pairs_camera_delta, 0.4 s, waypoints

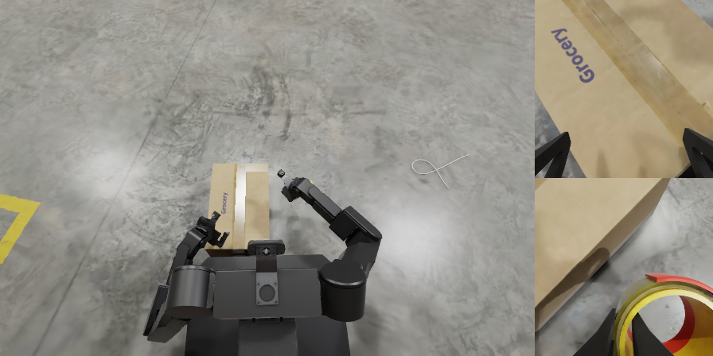R 89 63 1369, -32 15 94, 70 -63 34, 13. L -214 221 1289, 37 -9 92, 82 50 -28, 99. Camera 1489, 0 -46 -89

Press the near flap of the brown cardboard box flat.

R: position x=-102 y=+5 z=-32 rotation rx=+1.0 ry=-5.4 rz=-7.3 grip=-13 | L: position x=-44 y=-9 z=-16 rotation rx=+1.2 ry=-0.4 rz=+0.1 grip=-1
